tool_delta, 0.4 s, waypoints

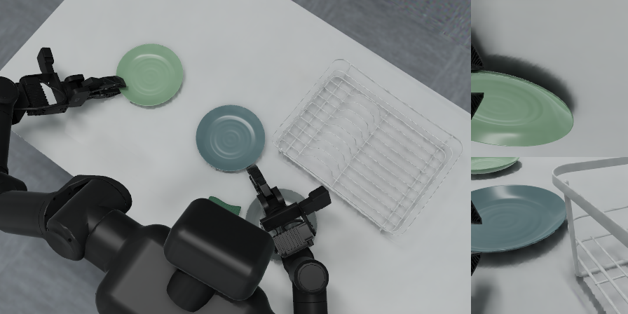R 48 1375 326, -33 58 74, 29 81 -51, 26. L -320 1404 585, 73 58 35, 53 -81 25, 23. Camera 1433, 0 96 26, 100 0 0

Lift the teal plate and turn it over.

R500500500499501499501 L499493508501500499477
